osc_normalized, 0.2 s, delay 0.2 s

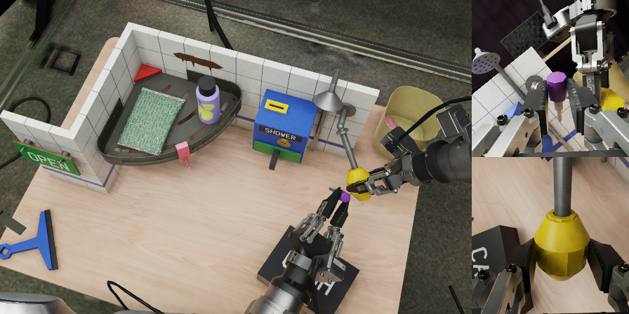R 497 -25 120, -5 55 -83, 80 -47 -36, 45. L 429 5 195, 97 -21 12, -10 -82 -57, 18. Camera 83 78 994, 41 14 -90, 32 -95 0

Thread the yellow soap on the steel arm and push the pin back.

[0.040, 0.040, 0.039, 0.009, -0.008, -0.002, 1.00, 0.000, 0.000, 0.000, 0.000, 0.000, 0.000, 1.00]
